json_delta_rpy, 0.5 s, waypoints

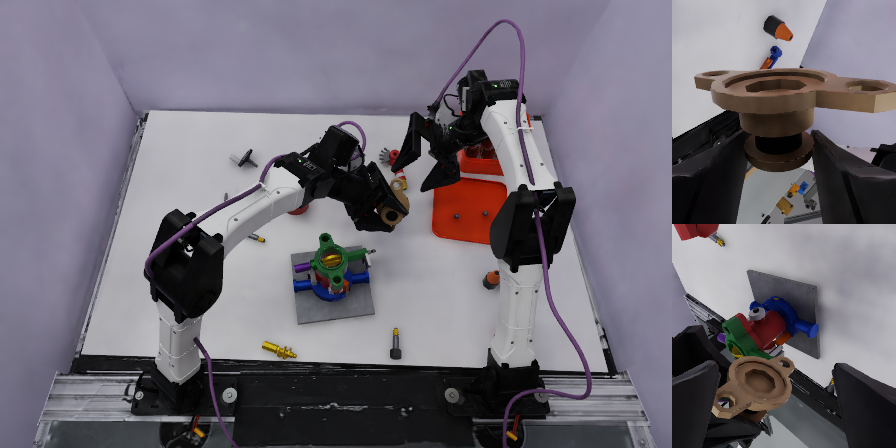R 410 -148 196, 4 66 -75, -6 -75 -66, 81. L 305 -104 199, 8 -77 -63, 31 -58 75, 44. Camera -166 15 965, 51 0 -86, 0 -100 0

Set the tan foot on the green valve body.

{"right": {"grip": 0.94}, "left": {"position": {"x": -26.7, "y": 19.0, "z": 26.4}, "rotation": {"roll": 0.9, "pitch": 28.0, "yaw": 8.6}, "grip": 0.00}}
